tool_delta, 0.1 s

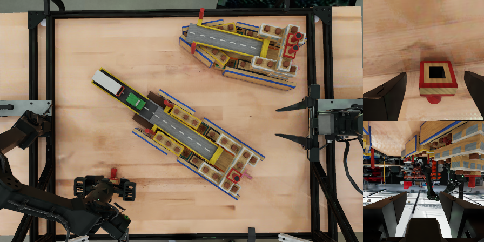R 246 642 9, -94 34 2, -1 2 -100, 54. L -226 833 -171, 2 98 19, -99 0 10, 60. Camera 851, 0 100 2, 100 0 0

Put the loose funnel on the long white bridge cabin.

R500500500500500500501 L500500503500499500496
